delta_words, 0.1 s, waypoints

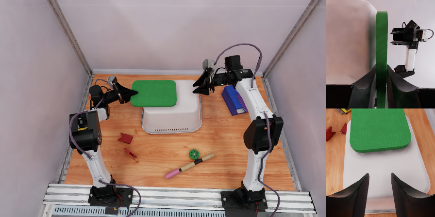R 146 732 547, -96 28 8, 10 5 99, 35. L -154 787 558, 88 0 47, 0 -100 1, 13. Camera 970, -1 86 51, 100 1 0

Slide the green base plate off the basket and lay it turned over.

R right 35 down 9 away 9 tipaway 3 tipleft 1 close 17 L left 13 up 49 near 7 tipaway 2 close 12
